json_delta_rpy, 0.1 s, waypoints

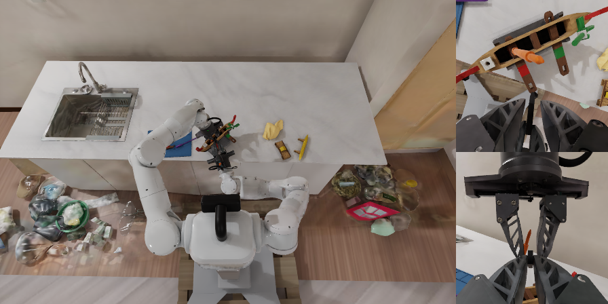R 504 40 219, 95 27 16, 22 -94 27, 5. L 529 44 216, 7 -28 -96, 33 -90 28, 17. Camera -182 -29 1351, 48 1 -88, -2 -100 -2

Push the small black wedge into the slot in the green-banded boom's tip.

{"right": {"position": {"x": 0.2, "y": -0.7, "z": -0.6}, "rotation": {"roll": 0.0, "pitch": 0.2, "yaw": 0.1}, "grip": 0.00}, "left": {"position": {"x": -0.9, "y": 6.1, "z": 19.1}, "rotation": {"roll": -0.1, "pitch": 0.0, "yaw": 0.3}}}
